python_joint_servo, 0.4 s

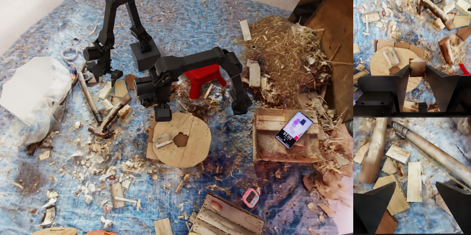R joints -72 98 32 -1 -13 -27, 305 -333 64, 42 16 -90, 35 -94 -1, 86. L joints 11 111 111 -83 3 12, 328 114 284, 7 -11 -99, -68 -73 4, 29. Camera 706 525 1141, -39 -33 -86, -65 76 0
right.servo_j([-1.264, 1.707, 0.554, -0.014, -0.227, -0.468])
right.gripper.move(0.086)
left.servo_j([0.192, 1.942, 1.930, -1.444, 0.058, 0.206])
left.gripper.move(0.029)

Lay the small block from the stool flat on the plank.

left.servo_j([0.256, 1.932, 2.014, -1.529, 0.070, 0.158])
left.gripper.move(0.000)
